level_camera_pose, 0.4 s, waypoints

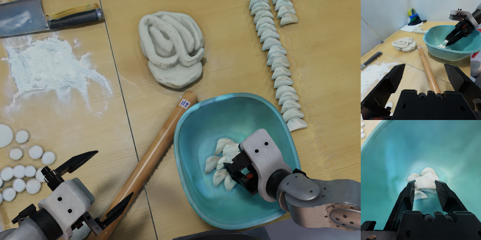R 101 668 97, -48 74 47, 79 14 59, 38. L -109 583 58, 64 44 63, 66 11 -74, 82. Camera 723, 0 97 25, 100 0 0
R525667274452574547579514559038 L473646265564544563566511426082

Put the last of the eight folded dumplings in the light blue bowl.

R525668273452575545579514560064
